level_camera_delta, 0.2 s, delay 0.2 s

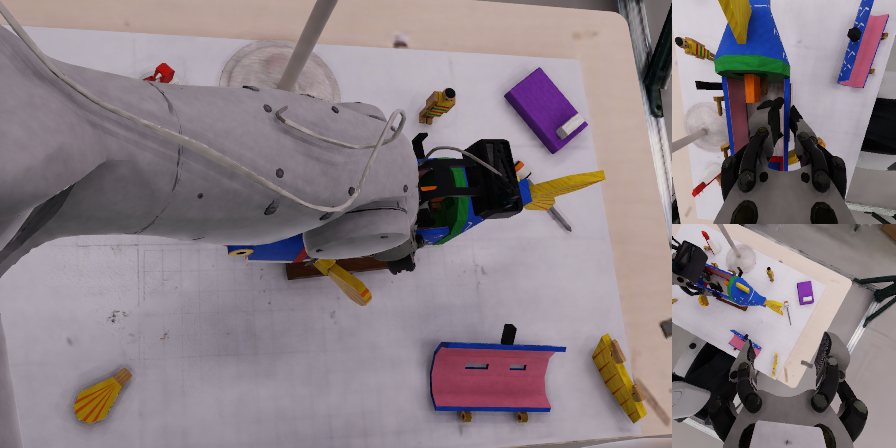R 564 543 205, -40 71 58, 83 0 56, 89. L 277 729 215, 51 85 11, 19 2 -98, 7. Camera 852, 26 92 28, 96 -27 0

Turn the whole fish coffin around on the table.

R500500500500500500501 L484502490499482500493
